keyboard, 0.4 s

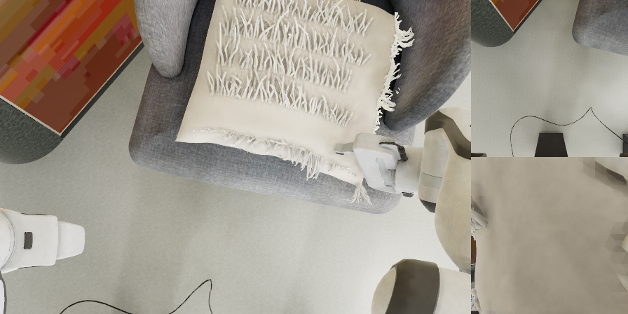R 227 1006 179, -87 44 23, 38 89 -27, 78. L -319 770 9, -1 100 2, 100 1 2, 78. Camera 1083, 0 98 18, 100 0 0

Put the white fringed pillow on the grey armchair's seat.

R> d40 r7 s10 k1 l5 x1
